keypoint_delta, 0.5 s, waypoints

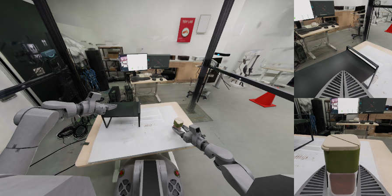R 260 598 472, -33 38 86, 93 -1 36, 73. L -243 412 517, 45 50 74, 85 0 -52, 0. Base. Camera 673, 0 55 84, 100 0 0

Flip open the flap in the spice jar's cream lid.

R390368537518501498437503479 L500500500 B500500500
